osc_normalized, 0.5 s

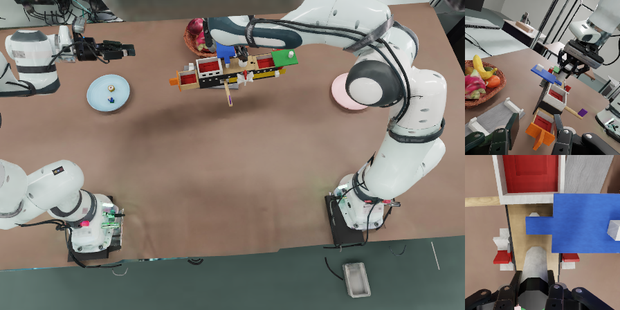R 490 -108 292, 2 -31 -95, 100 10 -1, 31. L 499 293 341, 14 -95 -29, -82 -28 51, 42. Camera -203 -15 1121, 34 -2 -94, -8 -100 -1

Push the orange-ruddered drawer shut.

[0.000, 0.000, 0.000, 0.000, 0.000, 0.000, 1.00, -0.087, -0.082, -0.221, 0.000, -0.340, -0.111, 0.02]
